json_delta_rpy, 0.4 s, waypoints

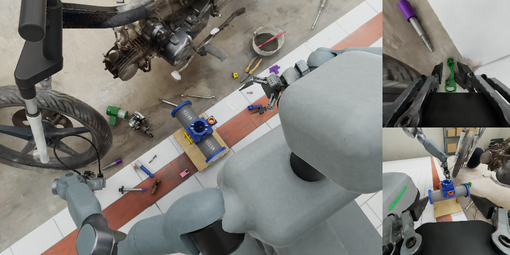R 258 -139 302, 15 92 -35, 99 -16 -1, 100. L 378 538 -12, 16 -5 -99, -84 51 -16, 35. Camera 48 229 1376, 21 -13 -97, -53 -84 0

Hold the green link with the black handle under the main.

{"right": {"position": {"x": -0.2, "y": 0.0, "z": 0.0}, "rotation": {"roll": 0.0, "pitch": 0.1, "yaw": 0.0}, "grip": 1.00}, "left": {"position": {"x": 1.0, "y": -0.9, "z": -10.5}, "rotation": {"roll": -0.1, "pitch": 0.0, "yaw": 0.2}}}
